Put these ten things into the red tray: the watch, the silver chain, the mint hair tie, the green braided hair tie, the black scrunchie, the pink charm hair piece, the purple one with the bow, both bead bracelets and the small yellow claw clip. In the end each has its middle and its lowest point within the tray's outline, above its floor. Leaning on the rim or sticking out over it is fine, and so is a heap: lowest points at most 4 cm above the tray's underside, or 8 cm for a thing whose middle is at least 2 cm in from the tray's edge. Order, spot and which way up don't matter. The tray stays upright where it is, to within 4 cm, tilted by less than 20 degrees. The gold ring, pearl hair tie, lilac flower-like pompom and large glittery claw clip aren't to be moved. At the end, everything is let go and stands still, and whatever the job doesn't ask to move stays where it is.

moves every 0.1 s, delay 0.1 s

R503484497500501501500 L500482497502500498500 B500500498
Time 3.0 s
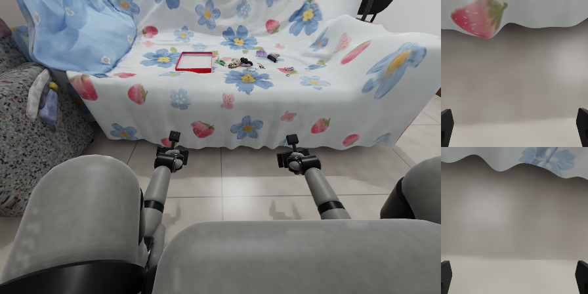C546 R586658385512568573598479504089e577603269 L446654386487566574598522497089e456603268

R506468495500502502500 L502466494503500497500
R511452494500504502500 L500459492504500496500
R512448491499505502500 L501464489503500496500
R511445491500504502500 L501468487502500496500
R511447490500504502500 L502466489503500496500
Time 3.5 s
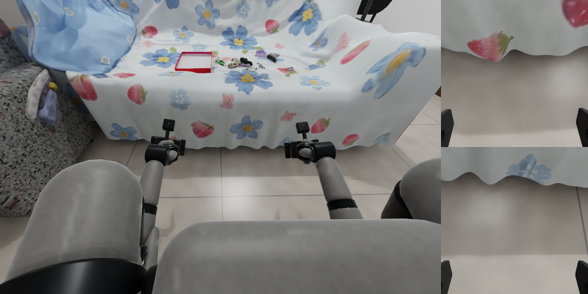C546 R590638382513569571599484498089e579603267 L446634384490560579599516500089e454604263

R511447490499505502500 L502463490503500496500
R510445491500505503500 L503463490503500496500
R510440495502505503500 L502463491504500496500
R509440494501504503500 L502463491504500496500
R507441494501504503500 L503463491503501496500
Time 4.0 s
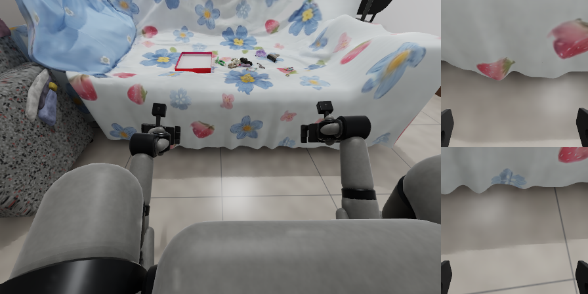C546 R596611376516572568599488489089e581600271 L446612380493553584599511502089e453604261

R509439495502504503500 L504462492504501496500
R513441495506502501500 L503460493504500497500
R510463496502502500500 L504474495502500497500
R501483498497502501500 L503491497
R501473497500501502500 L503484495501501498500
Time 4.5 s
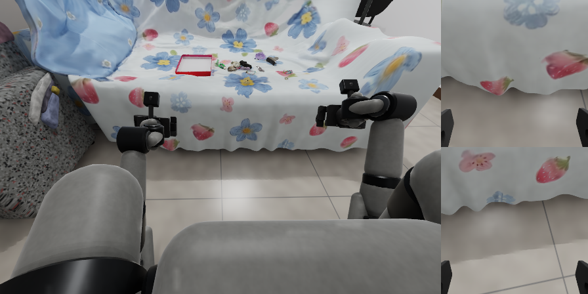C546 R600596375516569571598493484089e585599277 L446603378495548588600507502089e454607261

R503474495498503502500 L502485496
R508461495503502501500 L502470496503500498500
R502472496500501501500 L502479496
R502482497496503501500 L502490498
R503473496500502501500 L502480496502501498500e499470488
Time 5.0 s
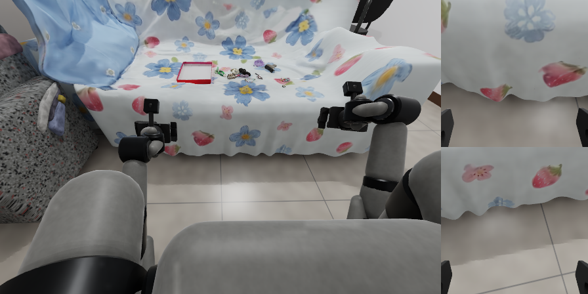C546 R600590372517569570598496481089e582593274 L444600377496545589600505502089e453602256

R502475495499502502500 L502484495e498470488
R502481497497503501500 L501489498
R503471496500502502500 L500480496501500499500
R502474495498502502500 L501485495
R509461494503502501500 L501471495503500499500
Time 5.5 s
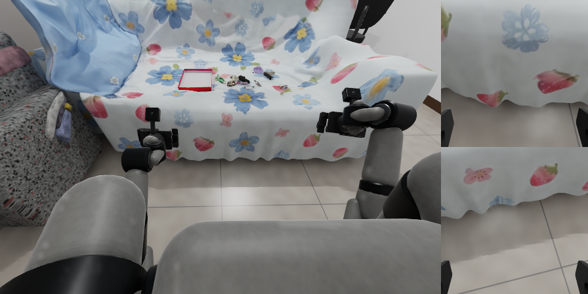C546 R607596366518570569597498477089e584597270 L450607373499543590600502501089e458605248

R502472496500502501500 L501479496
R502483497497503501500 L501491497
R497492499496501502500 L501491497
R500492499 L502489495500500500500
R501492499 L502487497
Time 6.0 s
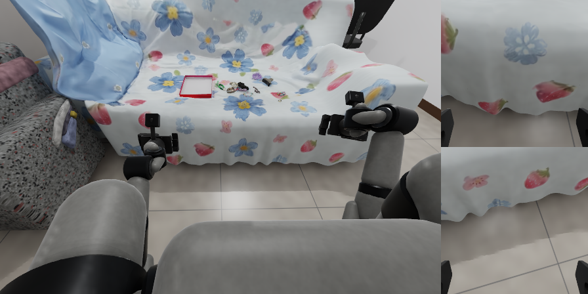C546 R605601367518571568597500474089e580601271 L447614373498540592600501501089e456609246

R500495499 L502490497501500499500e496495497
R501496499 L501493497e496492496
R501495499 L499494497
R501496499 L500494497501500500500
R501497499 L501494498
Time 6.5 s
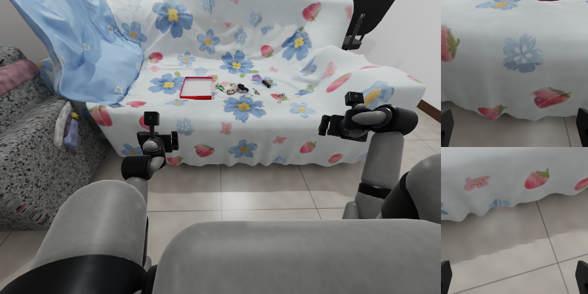C546 R602604371518571568597500475089e577603275 L444613377499538593600501501089e452611250

R502497499 L501496497
R501497499 L501498497
R501498500 L501500498
L501503498
L501503498
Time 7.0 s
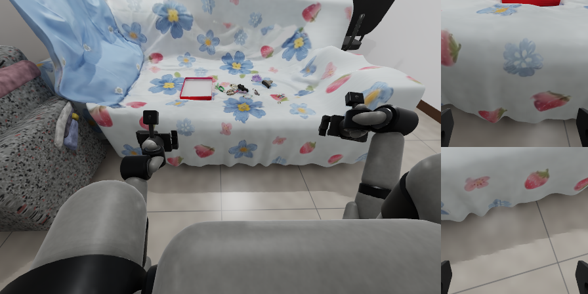C547 R603603366517572568597500475089e579602270 L445610371498537593600501502089e454609245

L501503498
L501503498
hold
hold
hold
hold
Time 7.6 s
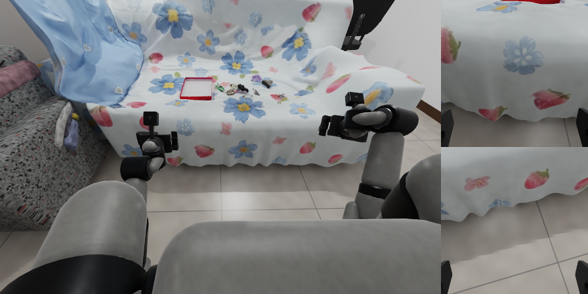C547 R603603366517572568597500475089e579602271 L445611371498537593600501502089e454609245

B505501502
B510502503
B514503504
B517504505
B518504505
B519504505
B519504505
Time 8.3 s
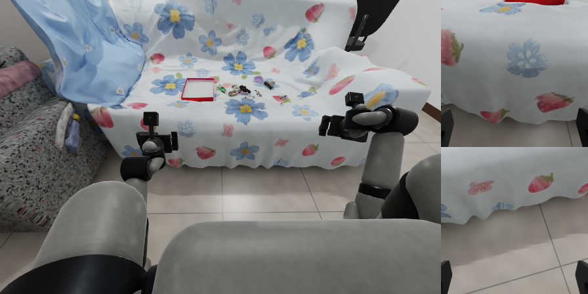C546 R608601369517572568597500475089e584600273 L450610373498537593600501502089e459608246

B519504505
B519504505
B518504505
B518505505
B518505505
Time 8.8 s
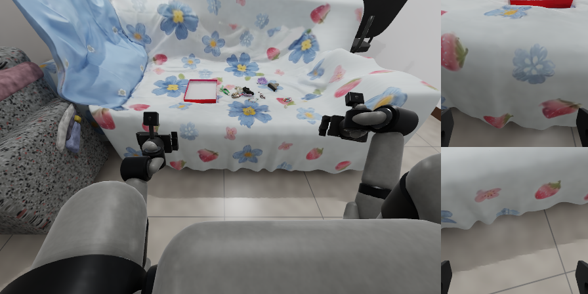C547 R604601369518572567597500475089e579600273 L445609373498537593600501502089e454608247

B519505505
B519504505
B519504505
B519504505
B519504505
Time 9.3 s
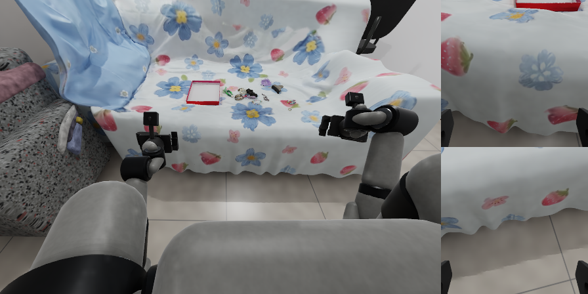C546 R603600369517572567597500475089e579599273 L445608373498537593600501502089e455606247

B519505505
B519505506
B518505505
B518504505
B518504505
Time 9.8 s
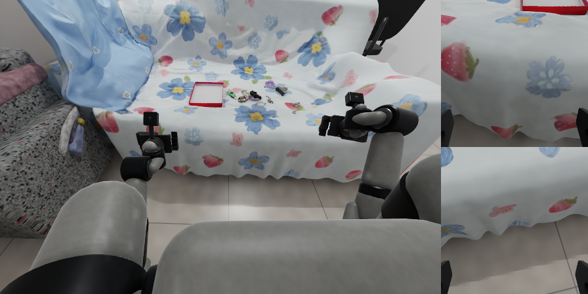C546 R604602367517572567597500475089e580601271 L446611372498537593600501502089e455609245

B519504505
B519504505
B519504505
B519504505
B519505505
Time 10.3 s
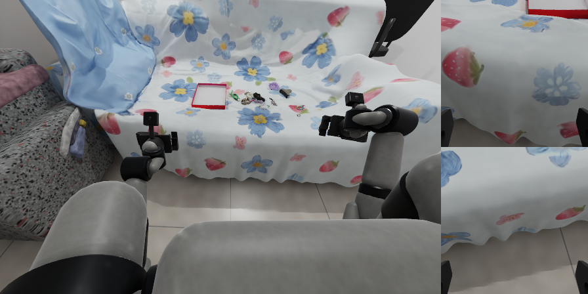C546 R603601372518572567597500475089e578600276 L444609376498537593600501502089e453607250

B519505505
B519505505
B518504505
B518504505
B518504505
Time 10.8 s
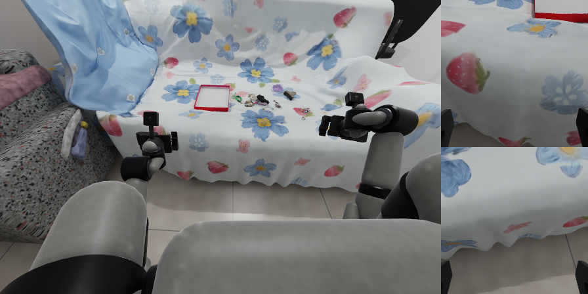C546 R603601370517572567597500475089e579600274 L445610374498537593600501502089e454608248

B519504505
B519505505
B519505505
B519505505
B519504505
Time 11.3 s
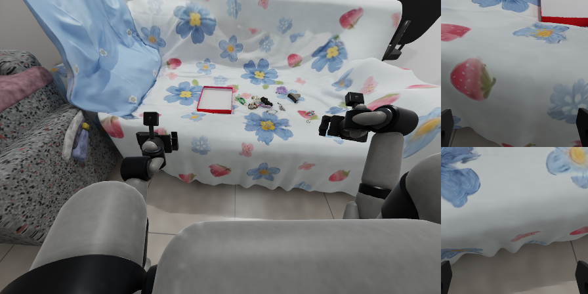C547 R605601369518572567597500474089e580600273 L446610374499537593600501501089e455608248

B519504505
B519504505
B518504505
B518504505
B518504506
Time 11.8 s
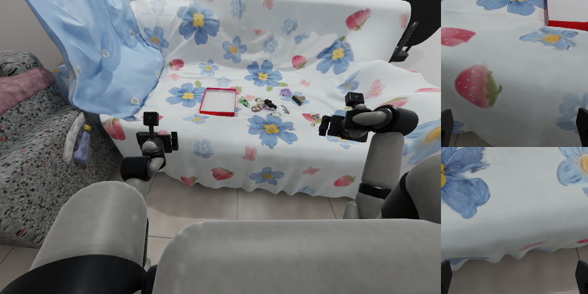C547 R602601366517572567597500475089e578600270 L444609370498537593600501502089e453607244

B519504505
B519505505
B519505505
B519505505
B519504505
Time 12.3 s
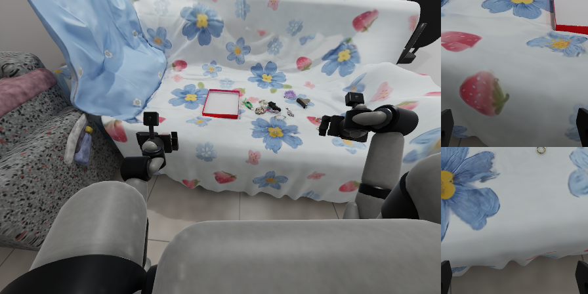C546 R602599367518572567597500475089e578598271 L444607372498537593600501502089e453605245

B519504505
B519504505
B519504505
B518504506
B518504505
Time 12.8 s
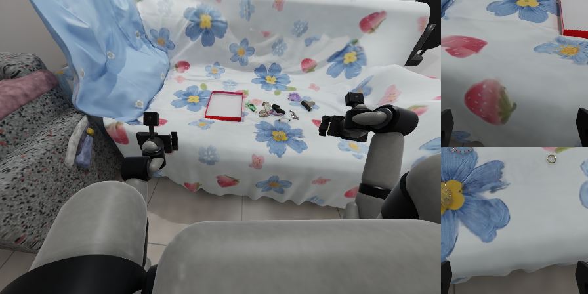C546 R603601368518572567597500475089e578600272 L445609373498537593600501502089e453607246

B518504505
B519505505
B519505505
B519505505
B519504505
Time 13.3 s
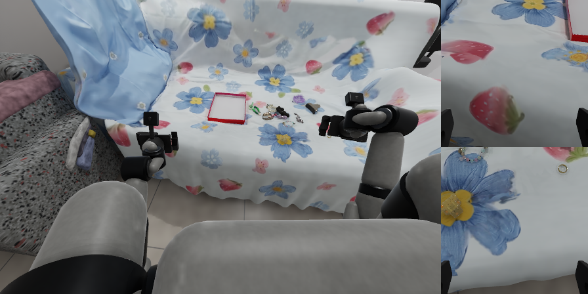C546 R603602368517572567597500475089e579601271 L445610371498537593600501502089e454608245

B519504505
B519504505
B519504505
B519504505
B518504505
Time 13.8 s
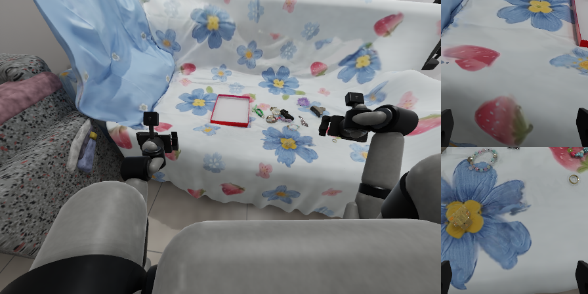C547 R604600370517572568597500476089e580599274 L446608373497537593600501503089e456606247

B518504505
B518505505
B519505505
B519505505
B519504505
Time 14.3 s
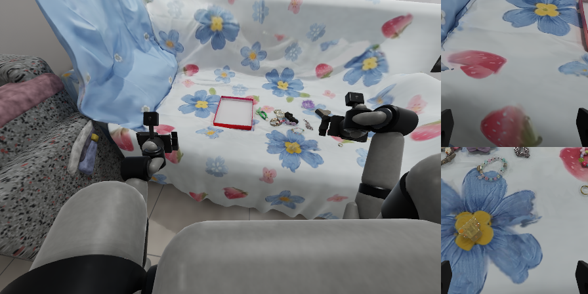C547 R607603364517572568597500475089e583602268 L448612367498537593600501502089e458610241

B519504505
B519504505
B519504505
B519504505
B519504505
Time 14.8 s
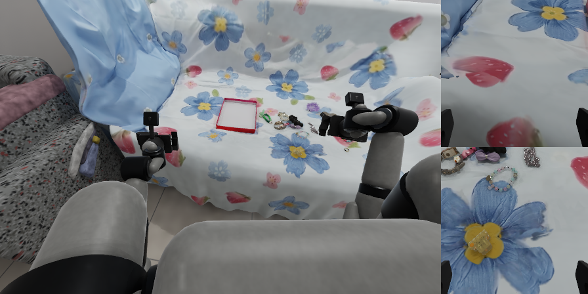C547 R600604365517572567597500475089e576603269 L442612369498537593600501502089e451610242

B519504505
B518504505
B518504505
B518504505
B519505505
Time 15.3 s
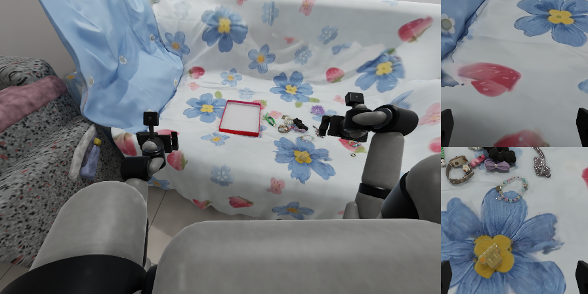C547 R602605365518572567596500474089e576604270 L444614372499537593600501501089e451612245

B519505506
B519505505
B519504505
B519504505
B519504505
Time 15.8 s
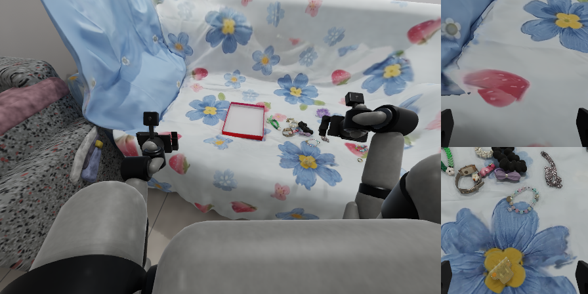C546 R605599370517572567597500475089e581598274 L447608374498537593600501502089e457606247

B519504505
B519504505
B519504505
B519504505
B519504505
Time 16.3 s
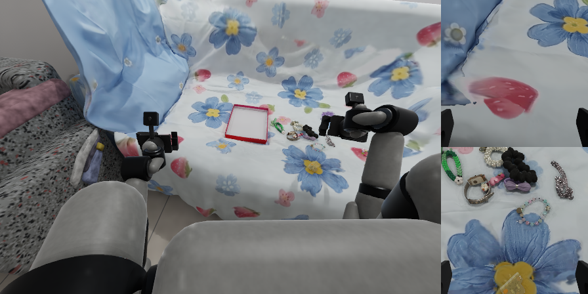C545 R604602369517572568597500476089e581601273 L446610372497537593600501503089e456609245

B518504505
B518504505
B518505505
B519505505
B519505505
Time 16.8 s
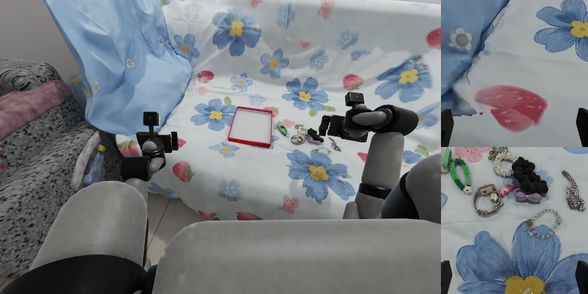C546 R603598369518572567597500474089e578597273 L444606374499537593600501501089e453604248

B519504505
B514503504
B509502502
hold
hold
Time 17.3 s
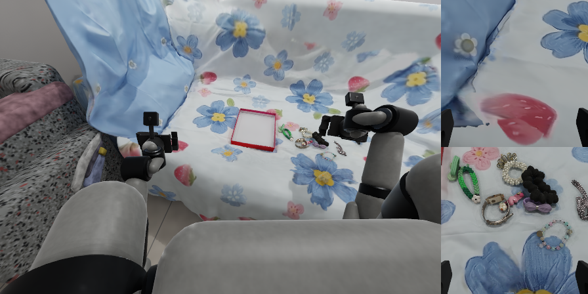C546 R608602368517572567597500475089e584600271 L449610372498537593600501502089e459608246

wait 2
R502505495501496500495
R503511490503490500495
R506519483501484500491
R507523479499481499493
R508523478497481498490e543478455
